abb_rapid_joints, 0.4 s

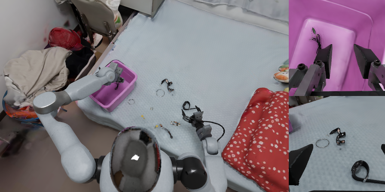R joints -105 60 53 117 31 -6 -21, 408 -334 222, 91 27 -31, 28 -96 0, 98. L joints -24 -51 72 -84 -113 41 -28, 629 141 198, 41 -20 -89, -38 -93 3, 35. Camera -29 -13 1337, 42 -2 -91, 1 -100 2
T_ROB_R: MoveAbsJ [-105.3,59.9,53.1,117.0,30.7,-6.3,-21.0], vmax, fine, tool0;
T_ROB_R: g_MoveTo 98.4;
T_ROB_L: MoveAbsJ [-23.6,-50.5,71.9,-84.4,-112.8,41.0,-28.4], vmax, fine, tool0;
T_ROB_L: g_MoveTo 35.3;

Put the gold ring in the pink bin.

T_ROB_L: MoveAbsJ [-32.9,-55.8,77.5,-91.0,-127.9,41.2,-38.9], vmax, fine, tool0;
T_ROB_L: g_MoveTo 35.8;
